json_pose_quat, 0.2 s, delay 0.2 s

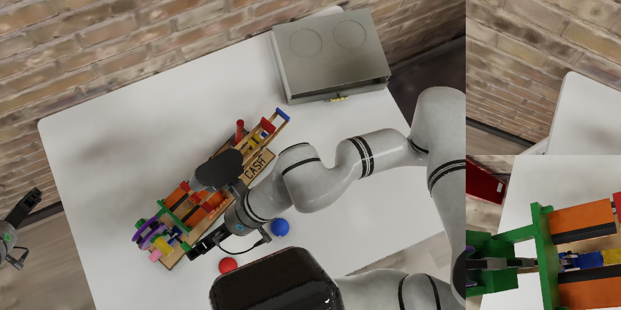R 199 52 124, -3 52 -85, 26 -82 -51, 55. L 399 315 175, 55 -15 -82, 26 -90 34, 20. Camera 116 27 990, 25 -11 -96, -39 -92 0
{"right": {"position": [0.199, 0.052, 0.124], "rotation": [0.270, -0.954, -0.130, -0.022], "gripper": 0.055}, "left": {"position": [0.399, 0.315, 0.175], "rotation": [0.132, 0.937, 0.175, 0.271], "gripper": 0.020}}

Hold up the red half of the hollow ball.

{"right": {"position": [0.180, 0.038, 0.137], "rotation": [0.215, -0.966, 0.134, 0.049], "gripper": 0.057}, "left": {"position": [0.398, 0.315, 0.175]}}
